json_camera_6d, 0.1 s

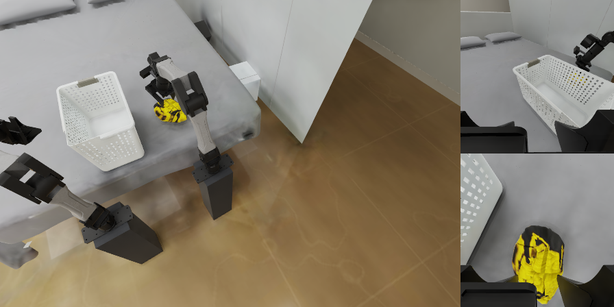R -315 -262 1153, -32 30 90, 60 -66 44, 71. L -736 -87 836, 23 -59 78, 97 20 -14, 74. Camera 962, 1 -53 -85
{"right": {"position": [-0.315, -0.262, 1.153], "rotation": [-0.729, -0.684, -0.033, 0.603, -0.664, 0.443], "gripper": 0.071}, "left": {"position": [-0.736, -0.087, 0.836], "rotation": [0.074, -0.784, -0.616, 0.970, 0.199, -0.137], "gripper": 0.074}}

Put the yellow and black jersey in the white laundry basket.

{"right": {"position": [-0.317, -0.264, 1.151], "rotation": [-0.640, -0.768, -0.012, 0.708, -0.596, 0.378], "gripper": 0.074}, "left": {"position": [-0.736, -0.087, 0.836], "rotation": [0.074, -0.783, -0.617, 0.970, 0.200, -0.137], "gripper": 0.074}}
